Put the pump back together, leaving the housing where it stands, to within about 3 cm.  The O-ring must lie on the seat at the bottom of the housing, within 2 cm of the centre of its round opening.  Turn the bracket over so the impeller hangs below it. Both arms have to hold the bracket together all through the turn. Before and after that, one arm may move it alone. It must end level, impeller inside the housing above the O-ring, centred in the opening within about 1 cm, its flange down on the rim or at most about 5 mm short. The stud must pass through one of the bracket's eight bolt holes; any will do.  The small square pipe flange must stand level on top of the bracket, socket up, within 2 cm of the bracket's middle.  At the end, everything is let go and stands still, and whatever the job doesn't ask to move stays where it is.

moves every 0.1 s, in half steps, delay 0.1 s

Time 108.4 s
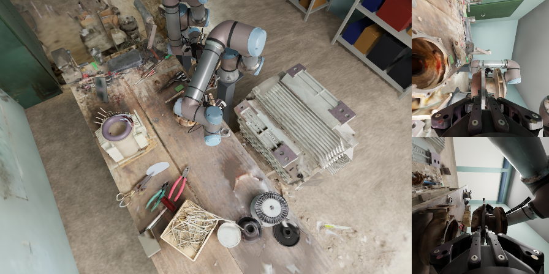C563 R493770494514496401499400504011 L499766455487513598498401513010

R497494510493502500490 L497494510507500500490
R497494510493502500490 L497494510507500500490
R497494510493502500490 L497494510507500500490
R498492507494500499490 L498494507
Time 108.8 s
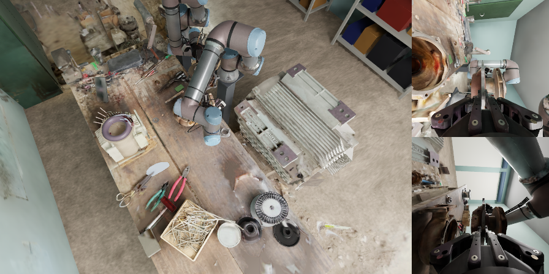C563 R493770495513494401499400506011 L498766455487511599499401511010

R498492507494500499490 L498494507
R498492507494500499490 L498494507506502501490
R499494506 L498496507
R499494506 L499496506
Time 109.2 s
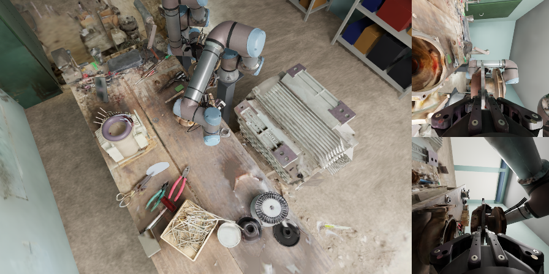C563 R493769496513493401499400507011 L498766456487509599499400509010

R501494504 L500496503
R500494503 L500496503
R500496503 L500496503
R500496503 L501496502
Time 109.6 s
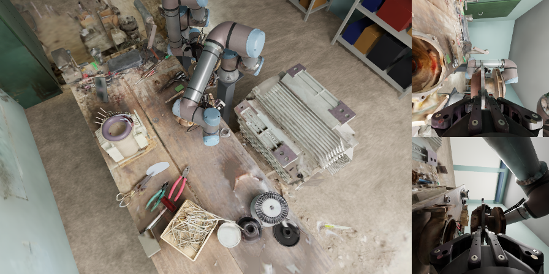C563 R493769496513492401499400508010 L498766456488508599499400508010

L501496502
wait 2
R500500500498502504490 L500498500498500504490
R500500500497502510490 L500498500499500508490
R500500500497502522490 L500498500496500521490
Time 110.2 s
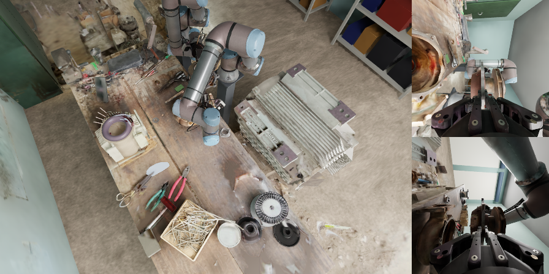C563 R493769496513491401499400509010 L498765457488507599499400507010

R500500500494504535490 L500498500496502534490
R500498500493504553490 L500498500492504555490
R500498500491506570490 L500498500489506571490
R500498500488508590490 L500500500488508590490
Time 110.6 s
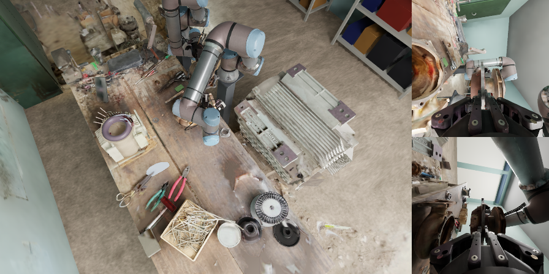C563 R493769496512491401513401511010 L498765457488508599513401509010

R500500500487508604490 L500500500487508604490
R499500498485510615490 L500500500485510615490
R499498498484510621490 L500500500484510621490
R499498498484512623490 L500500500484510623490
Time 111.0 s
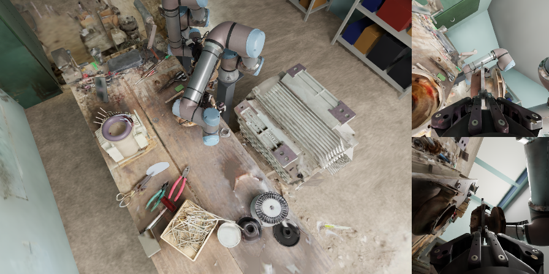C563 R493769496513491401552416515010 L498765457488508599551415513010

R499498498484512623490 L500500500484510623490
R499498498485512625490 L500498500482510625490
R499498498485512625490 L500498500482510625490
R499498498485512625490 L500498500484510626490
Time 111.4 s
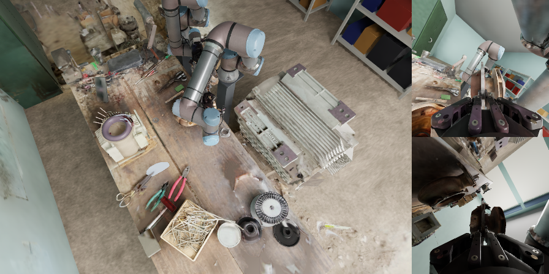C563 R493769496513491401587454516010 L498765457488508599587453514010

R499498498485510625490 L500498500484512626490
R499498498485510625490 L500500500484512626490
R499498498484510626490 L500500500484512626490
R499498498484510626490 L500500500482512625490
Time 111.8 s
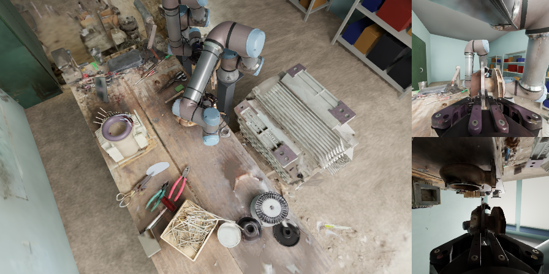C563 R493769496513492401599505513010 L498765457488508599599504512010

R499498498482512625490 L500500500482510625490
R499498498482512625490 L500500500482510625490
R499498498482512625490 L500500500484510626490
R499498498482512625490 L500500500484510626490
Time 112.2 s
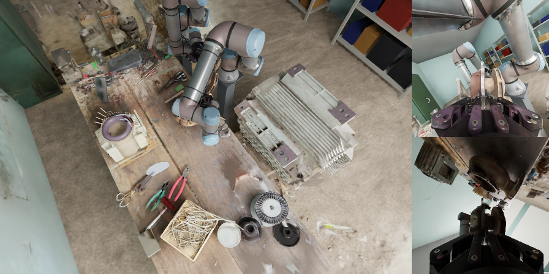C563 R493769496513492401583555507010 L498765457488509599584554505010

R499496498484510626490 L500500500484510626490
R500496500485510618490 L500500500485510618490
R500496500485510612490 L500500500485510612490
R500496500488508595490 L500500500488508595490
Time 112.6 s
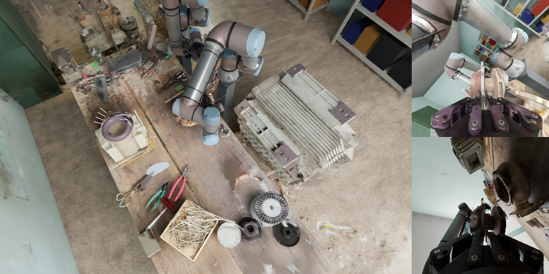C563 R493769496513492401545589499010 L498765457488509599546589498010

R500496500489508581490 L500500500489506581490
R500496500492506562490 L500500500492504562490
R500496500494504545490 L500500500493504546490
R499496498495502529490 L499500498495502529490
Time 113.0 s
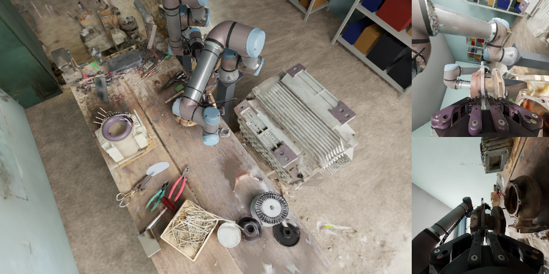C563 R493769496512493401511599494010 L498765457488508599511599493010

R500496500498500517490 L499500498496500518490
R500496500497500510490 L499500498497500510490
hold
hold
